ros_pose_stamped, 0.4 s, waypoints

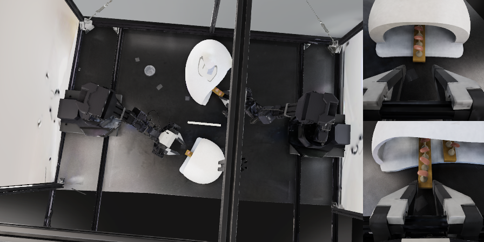R 135 -71 28, 44 68 -59, 85 -53 2, 23. L -118 93 40, -33 -73 -60, -91 42 0, 41. Camera -212 64 1488, 15 2 -99, 10 -100 -1
right_pose: {position: {x: 0.1346, y: -0.0709, z: 0.0278}, orientation: {x: -0.778, y: -0.436, z: -0.401, w: 0.211}}
right_gripper: {position: 0.0228}
left_pose: {position: {x: -0.1180, y: 0.0932, z: 0.0397}, orientation: {x: 0.482, y: -0.754, z: 0.242, w: 0.376}}
left_gripper: {position: 0.0406}

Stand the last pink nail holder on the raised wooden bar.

right_pose: {position: {x: 0.1407, y: -0.0605, z: 0.0270}, orientation: {x: -0.776, y: -0.435, z: -0.405, w: 0.212}}
right_gripper: {position: 0.0000}
left_pose: {position: {x: -0.1179, y: 0.0932, z: 0.0396}, orientation: {x: 0.482, y: -0.754, z: 0.242, w: 0.375}}
left_gripper: {position: 0.0417}
